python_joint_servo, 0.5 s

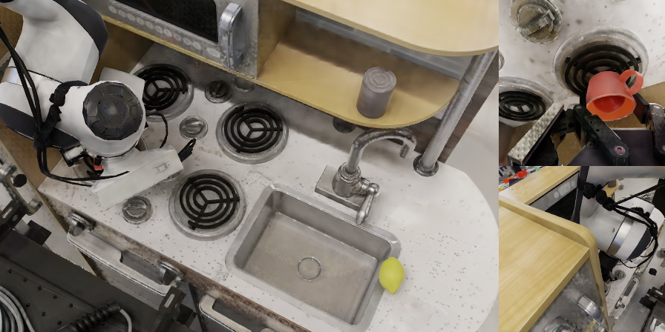R joints 35 52 -20 -114 104 145 -138, 546 172 59, 19 44 -88, -90 43 2, 58. Camera 228 -311 906, 42 25 -87, 51 -86 0
arm.servo_j([0.605, 0.914, -0.348, -1.988, 1.819, 2.525, -2.413])
arm.gripper.move(0.058)

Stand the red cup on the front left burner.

arm.servo_j([0.601, 0.949, -0.343, -1.955, 1.846, 2.537, -2.438])
arm.gripper.move(0.017)
